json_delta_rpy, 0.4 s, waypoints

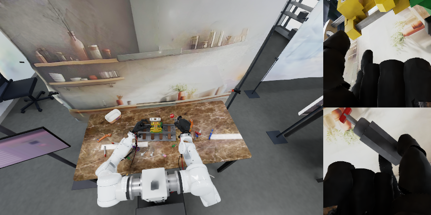R 446 -192 356, 70 68 -24, -72 66 -23, 23, tips 11 -124 207, 17 -159 189, -24 -127 100, -12 -128 91, 9 -120 81. L 527 55 211, -9 -96 26, 100 -10 0, 33, tips -28 122 204, -15 159 196, -28 125 101, -16 123 93, 2 118 87. Camera -116 -40 1262, 62 -4 -79, -9 -100 -2

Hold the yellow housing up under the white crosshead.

{"right": {"position": {"x": 61.5, "y": 144.1, "z": 38.9}, "rotation": {"roll": 25.3, "pitch": -9.1, "yaw": -6.3}, "grip": 0.00, "thumb": {"thumb_x": -0.1, "thumb_y": -0.3, "thumb_z": 0.0}}, "left": {"position": {"x": 0.0, "y": 0.1, "z": -0.2}, "grip": 0.36, "thumb": {"thumb_x": 0.3, "thumb_y": 0.2, "thumb_z": 0.0}, "index": {"index_x": 0.2, "index_y": -0.3, "index_z": -0.2}}}
